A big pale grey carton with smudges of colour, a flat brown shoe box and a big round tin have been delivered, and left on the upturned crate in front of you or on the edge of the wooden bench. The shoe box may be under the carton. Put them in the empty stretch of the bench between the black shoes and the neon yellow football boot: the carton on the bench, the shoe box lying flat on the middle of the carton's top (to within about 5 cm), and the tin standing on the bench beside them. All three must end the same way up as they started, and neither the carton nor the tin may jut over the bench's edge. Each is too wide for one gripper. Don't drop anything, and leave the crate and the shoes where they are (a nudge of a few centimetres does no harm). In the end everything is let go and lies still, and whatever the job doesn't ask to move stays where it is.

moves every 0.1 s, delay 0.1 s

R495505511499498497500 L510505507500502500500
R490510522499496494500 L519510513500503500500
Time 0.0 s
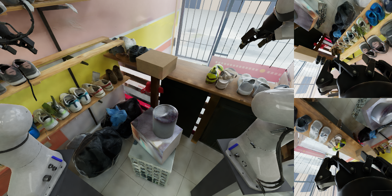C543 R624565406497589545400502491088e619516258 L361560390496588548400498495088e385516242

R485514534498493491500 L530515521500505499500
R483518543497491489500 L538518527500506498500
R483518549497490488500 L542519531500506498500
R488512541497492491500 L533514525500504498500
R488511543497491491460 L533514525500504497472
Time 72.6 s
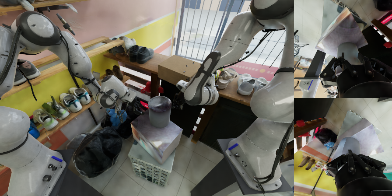C543 R542667403459590515508520402000e611519379 L491671398554584505491499600061e395534372

R491500499
R491501499
R491501499
R491501499
R491501499
R491501499
R491501499
R491501499
R491501499
R487498498
R482495498
R478492497
R475490497
R479493497
R483497497
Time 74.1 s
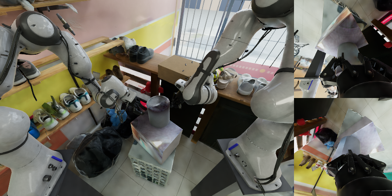C543 R539665403459590516507520402000e609517377 L491671398554584505491499600061e395534372

R488501497
R491503498
R492504498
R492505498
R492505498
R492505498
R492505498
R492505498
R492505498
R492505498
R492505498
R496506498
R498507499
R500509499
R503510499
R506511499
R508512500
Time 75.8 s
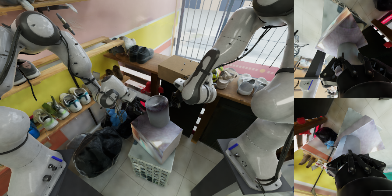C543 R538663403459590516508521402000e608515376 L491670398554584505491499600061e395534372

R506511500
R504509500
R502507500499498502500
R501506500499498502500
R500506500500498502500
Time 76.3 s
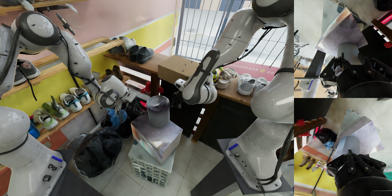C543 R540665403460590515507519402000e609516376 L491670398554584505491499600061e395534372

R500506500500498502500
R500505500500498502500
R499505500
R498504500
R496502500
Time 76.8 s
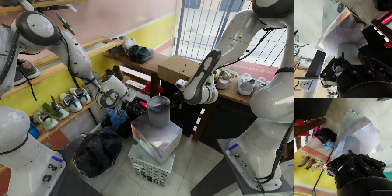C543 R541666403459590514507519402000e611517378 L491670398554584505491499600061e395534372

R495501500
R495501500
R495501500
R495501500
R500505500 L508500501
R505509501 L516500501
R508510501 L524500502
R508509501 L528501504
R506507501 L529503504
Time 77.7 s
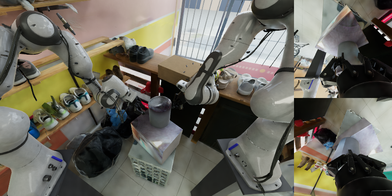C543 R543668402459590513508518402000e612519379 L493669398555583506492498600061e396534372

R503504502 L524505504
R501502501 L520507504
R501501501 L517509505
L515510505
L512511505
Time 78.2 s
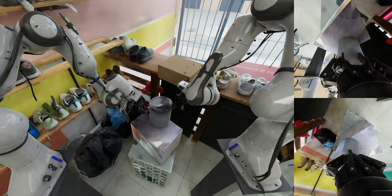C543 R544669402458590513508518402000e614520381 L500668398555583506493498600061e400534371

R497501501 L512510504
R494500500501499502500 L513508504499499500500
R493499499 L515507503
R493499499 L514507503
R493499499 L514507502
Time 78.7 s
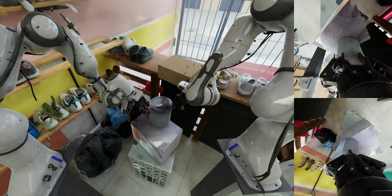C543 R544669403458590513508519402000e614521381 L501668399555583506493498600061e401535371

R493499499 L514507502
R492499499 L514507502
R492499499 L514507502
R492499499 L514507502
R492499499 L514506501
R492498499 L513505499
R492498499 L512503497
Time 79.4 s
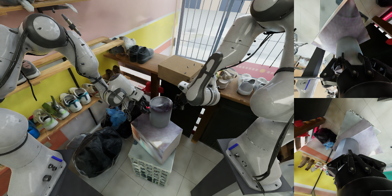C543 R544669403458590513508519402000e614521381 L501669400554584506491498600061e402535371

R492498499 L512501496
R492498499 L511500496
R492498499 L511500495
R492498499 L511500495
R492498499 L511500495
R492498499 L511500495
R492498499 L511499495
R492498499 L511499495
R492498499 L511499495
R481495498500498503500 L519495497500501497500
R471492498500497504500 L527490498501501495500
R459483496501496506500 L539478499502501493500
R447475495501496508500 L550466500503501490500
R441467493501496508500 L544458498503501490500
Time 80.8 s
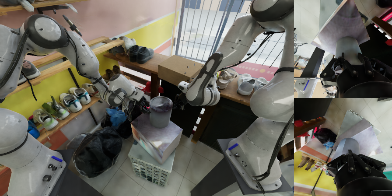C543 R544669403458590513508519402000e614521381 L502670401554584506490499600061e402536371

R436459492501496508500 L538451496503502490500
R437459493501496508500 L538451494503503490500
R441461498502497508500 L540452491504504490500
R431464495501498507500 L530453487504504490500
R434468495501498507500 L533454487505504490500
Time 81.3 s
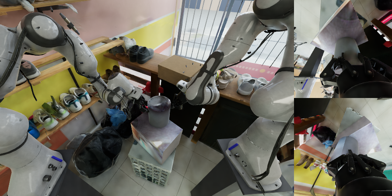C543 R541666401456589512510518402000e614519379 L499669402553584506488500599061e400535371

R422469492500498507500 L522454484505504489500
R426471494500499507500 L526454486506505489500
R431473496500499507500 L531454488506505489500
R430473496500499507500 L530454488506505488500
R444477496500500505500 L522459485506504490500
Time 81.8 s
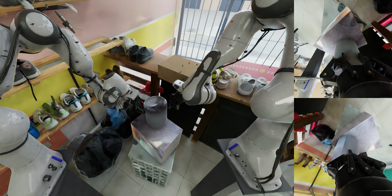C543 R535665399456589511511517402000e610518378 L493669400552585505488501599061e396533371

R456481495500501503500 L512463482506504492500
R462482496500502503500 L512465482506504493500
R468482485499502503500 L519465471505504493500
R474482476499501504500 L525467462505504493500
R475482477499501504500 L526469463505504494500
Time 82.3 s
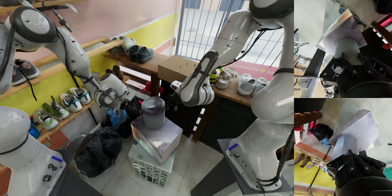C543 R531665396456589509511515402000e607518378 L489667397554584506488501599061e395531370

R474490483500501504500 L525481469504504495500
R472497490500501504500 L522492476503504496500
R471502494500501504500 L521499479502504496500
R470505495500501504500 L520502480501503496500
R474506495500501503500 L517504479500503497500
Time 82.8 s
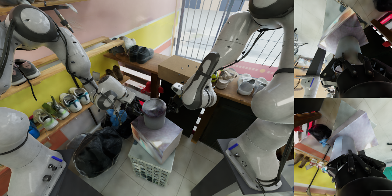C543 R532665392456589509510515402000e606518378 L490666393555583508489498599061e397529369

R477506495 L514505478499504498500
R479506495498501502500 L511506477499504499500
R481506495 L508506477499504499500
R483505496 L506506478499504499500
R485505495498500501500 L504506479499504500500
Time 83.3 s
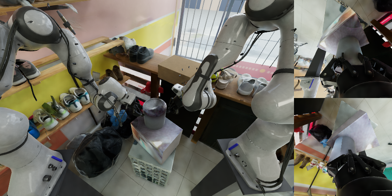C543 R533667392456589510509515402000e605520379 L490668393555583508488498599061e399530369

R486504495e488505501 L503505480499504500500
R485503495 L504504482499504499500
R487501499 L502501486500503499500
R487499501 L501499490
R488498504 L501498492
